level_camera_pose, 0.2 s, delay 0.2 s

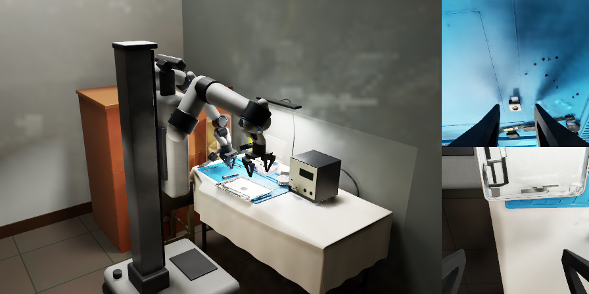R 161 687 1569, 1 100 0, 82 -1 58, 89. L 47 812 1942, 17 98 11, -52 -1 86, 32. Camera 832, 0 34 94, 100 0 0
R540672642501600500582499558089 L512703736517598511448499586032

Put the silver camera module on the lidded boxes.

L512705736518598511448499586032
